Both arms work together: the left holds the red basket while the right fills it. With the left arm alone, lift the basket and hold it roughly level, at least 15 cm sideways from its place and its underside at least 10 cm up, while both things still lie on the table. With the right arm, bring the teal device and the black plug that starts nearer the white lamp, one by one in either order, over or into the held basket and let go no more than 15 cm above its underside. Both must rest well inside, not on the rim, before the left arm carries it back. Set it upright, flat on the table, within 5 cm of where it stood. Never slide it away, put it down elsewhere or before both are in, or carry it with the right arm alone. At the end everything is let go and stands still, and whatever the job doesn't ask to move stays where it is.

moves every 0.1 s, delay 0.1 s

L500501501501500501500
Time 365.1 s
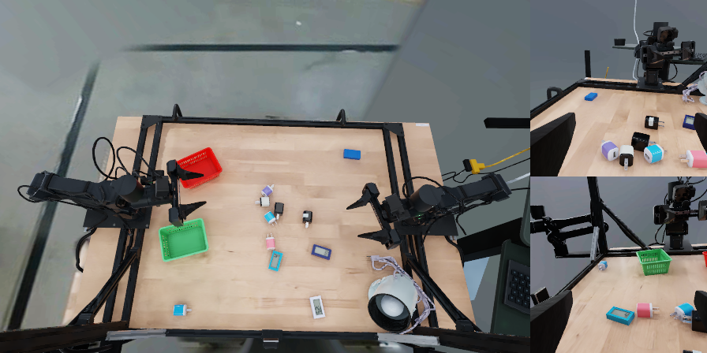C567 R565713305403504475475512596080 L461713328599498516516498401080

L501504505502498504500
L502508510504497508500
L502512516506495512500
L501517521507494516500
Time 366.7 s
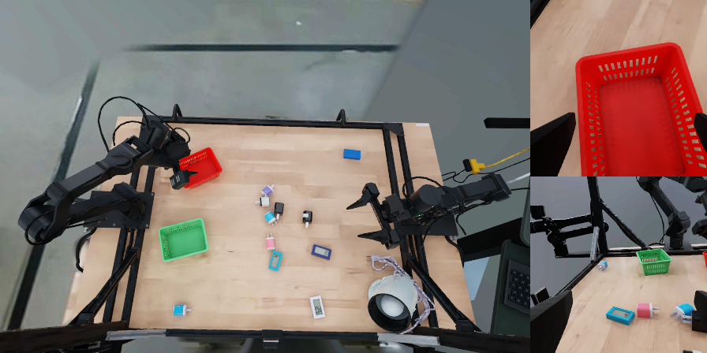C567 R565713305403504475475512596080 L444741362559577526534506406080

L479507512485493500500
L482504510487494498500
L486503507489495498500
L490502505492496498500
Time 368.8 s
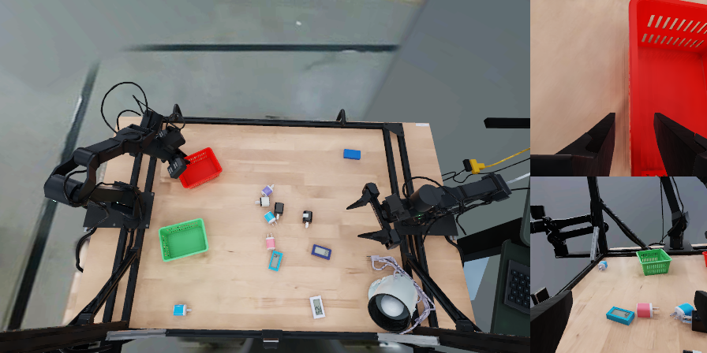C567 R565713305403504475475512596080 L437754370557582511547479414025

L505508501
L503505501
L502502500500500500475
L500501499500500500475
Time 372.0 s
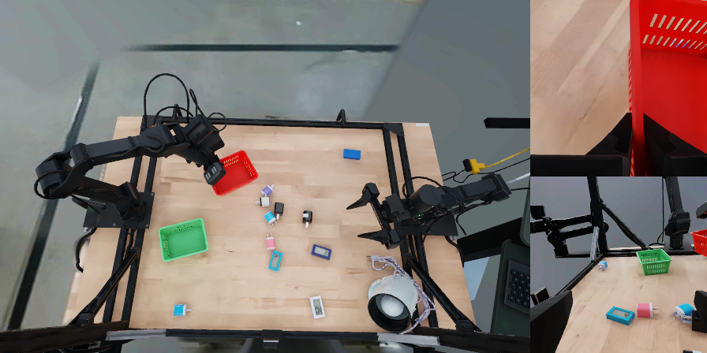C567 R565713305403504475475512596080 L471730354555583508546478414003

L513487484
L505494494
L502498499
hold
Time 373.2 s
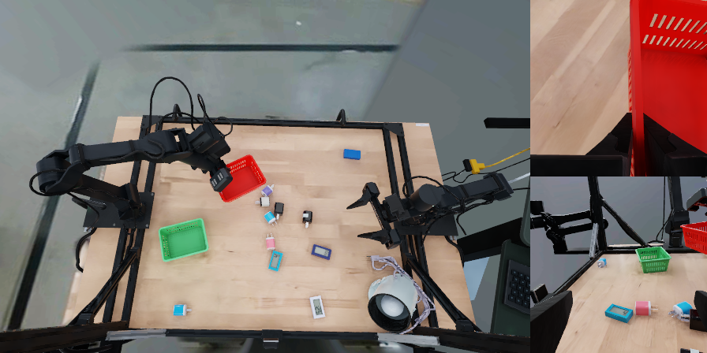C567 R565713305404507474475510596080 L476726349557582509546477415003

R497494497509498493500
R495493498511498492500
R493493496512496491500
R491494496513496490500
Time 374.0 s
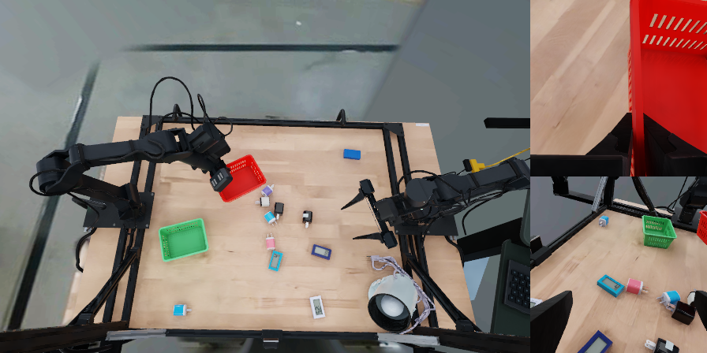C567 R560708303411537472466488593080 L476726349557582509546477415003

R478500491515491487500
R476503491514490487500
R474507491514489486500
R472510490513489486500
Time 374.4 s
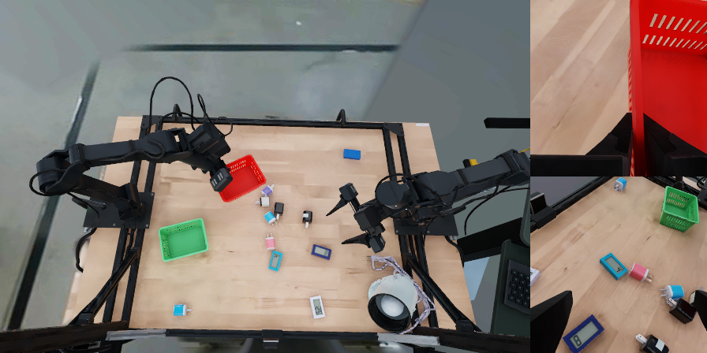C567 R550710299426562472449478583080 L476726349557582509546477415003

R471513490513488486500
R471518490512488486500
R471521490510488486500
R472525491509488486500
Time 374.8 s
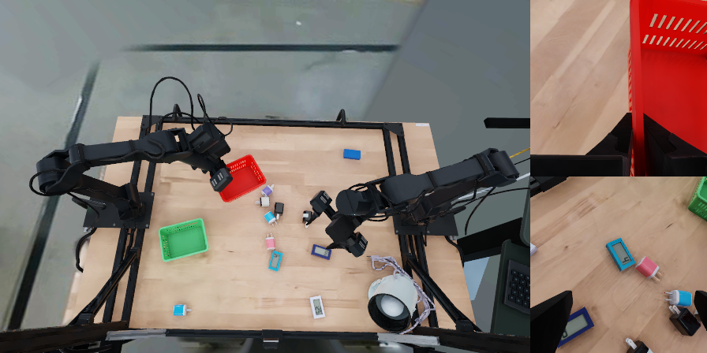C567 R539716295445579473432477569080 L476726349557582509546477415003

R474527491508487486500
R476530492507487487500
R478531493506488488500
R481532494506489488500
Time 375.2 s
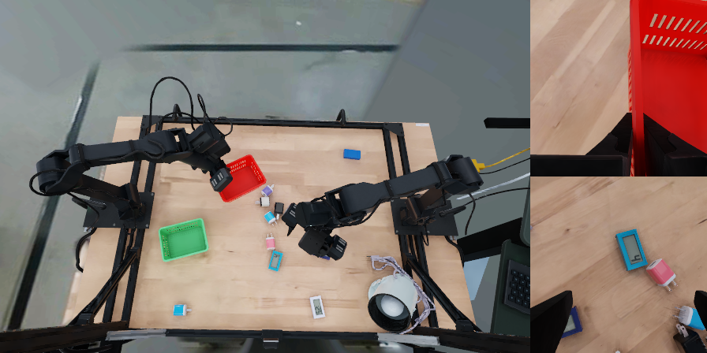C567 R529728292466590474418485555080 L476726349557582509546477415003

R484531494505489489500
R486530494503490490500
R489529496502491491500
R492527497502492492500
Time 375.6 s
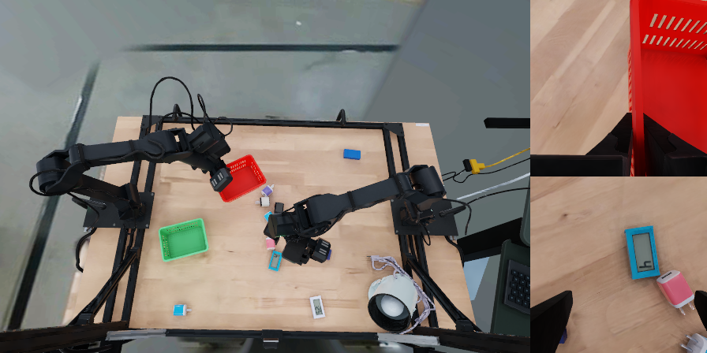C567 R523740290484596475409495542080 L476726349557582509546477415003

R493523497502493493500
R495519498501495495500
R497513498500496496500
R499508499500498498500
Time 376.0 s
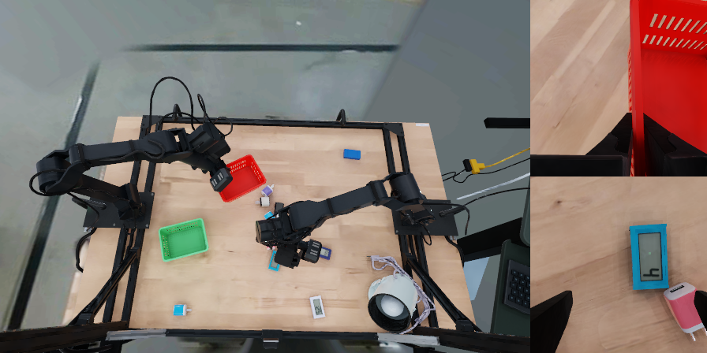C567 R521749289494597476406503534080 L476726349557582509546477415003

R499503499
hold
hold
hold
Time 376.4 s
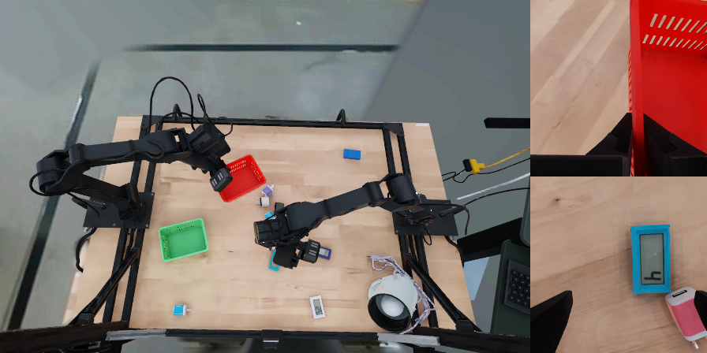C567 R520750289495597476406504533080 L476726349557582509546477415003

hold
R491505497501498500476
R483509494500496499476
R486506495500497500485
R493509496500498500491
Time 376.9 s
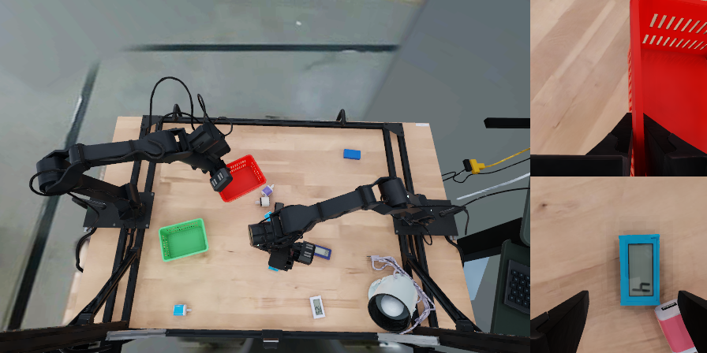C567 R517752287497597476405504530057 L476726349557582509546477415003

R495512496500499500492
R495513496500499500495
R497508498
R498507498
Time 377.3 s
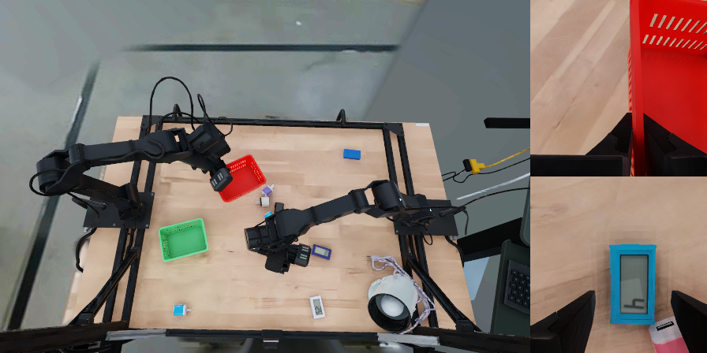C567 R515756286497597476404504529049 L476726349557582509546477415003

R500507498
R500507498
R500506498
R500505499
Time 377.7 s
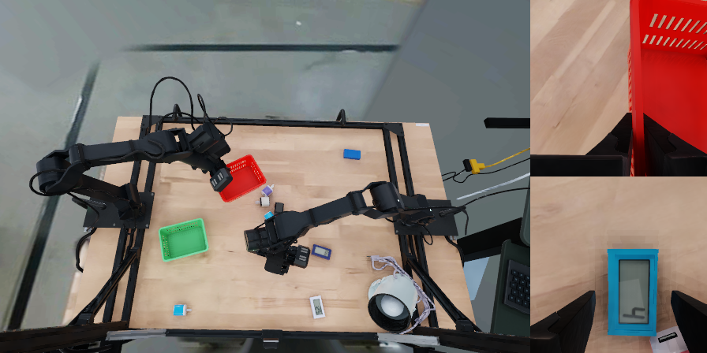C567 R514759285497597476404504528049 L476726349557582509546477415003

R499505499
R500506499
R499504499
R500502499500500500460
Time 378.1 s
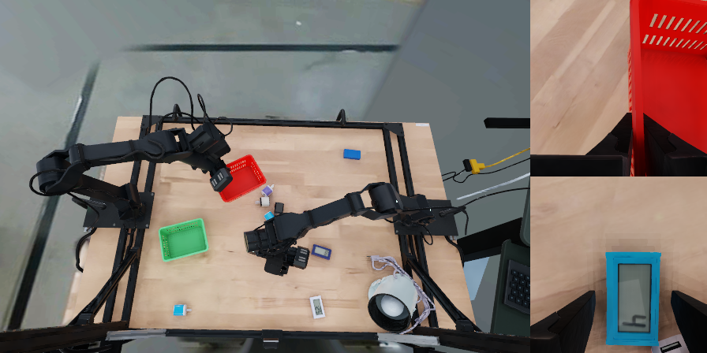C567 R514761285497597476404504528049 L476726349557582509546477415003

R499500500500500500460
R500500500500500500464
R500500500500500500468
R501500500500500500468
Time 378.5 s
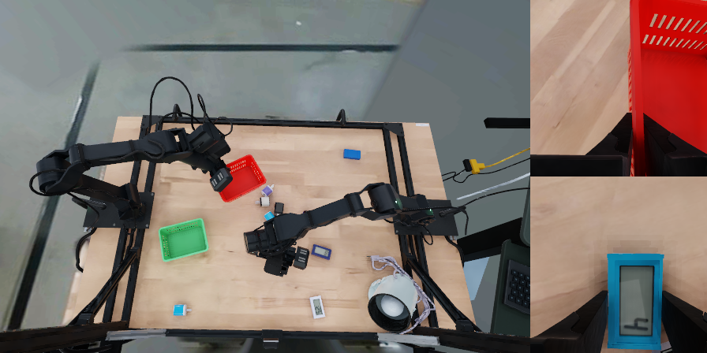C567 R514761285497597476404504528033 L476726349557582509546477415003

R500500500500500500468
hold
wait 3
R500489501
R500478501
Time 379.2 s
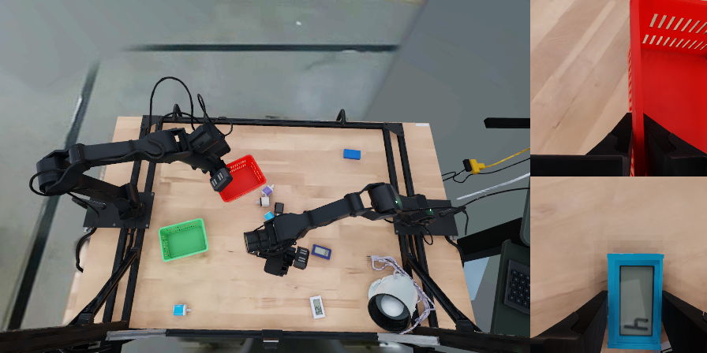C567 R514761285497597476404504528033 L476726349557582509546477415003

R496467507499505502490
R495463512497510503490
R493464518496515504490
R493466521495517505490
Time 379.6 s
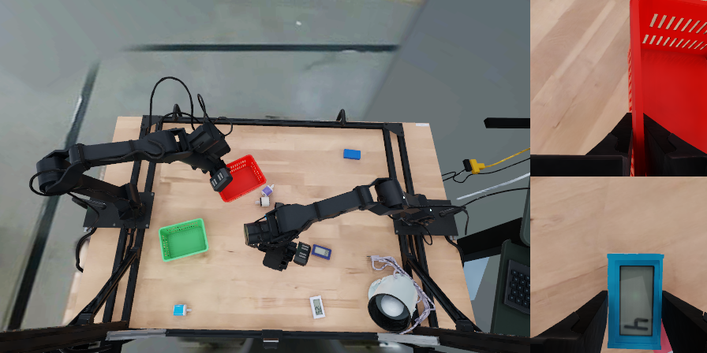C567 R513749288492596474407503536033 L476726349557582509546477415003

R492468522495517505490
R491468523495517505490
R491467523495517505490
R492467523495518505490
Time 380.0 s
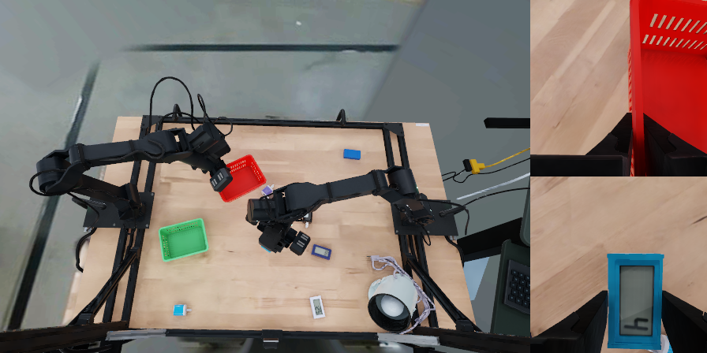C567 R509736297480594472418500558033 L476726349557582509546477415003

R492468522495518505490
R492467523495517505490
R491467523495517506490
R491467522495517506490
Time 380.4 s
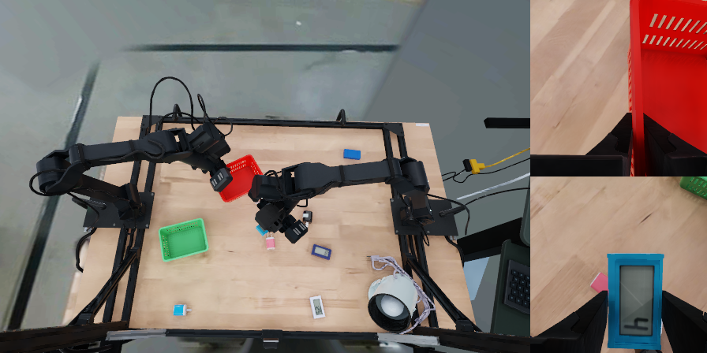C567 R506723306466590473435499576033 L476726349557582509546477415003

R492468522495518505490
R492467523495518505490
R493468523495517505490
R492469522495516505490
